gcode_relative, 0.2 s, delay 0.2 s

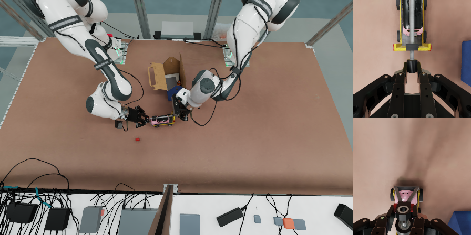R 574 -160 95, -8 52 -85, -99 -15 0, 33. L 542 48 102, 3 -31 -95, -99 -15 1, 20. Camera 839 28 932, -32 0 -95, -2 100 1

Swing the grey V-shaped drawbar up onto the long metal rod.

T1 G91 G1 X-0.8 Y4.3 Z1.2 A0.0 B0.0 C0.0 S0.4
T2 G91 G1 X0.3 Y0.4 Z-0.1 A0.1 B0.1 C0.0 S0.0
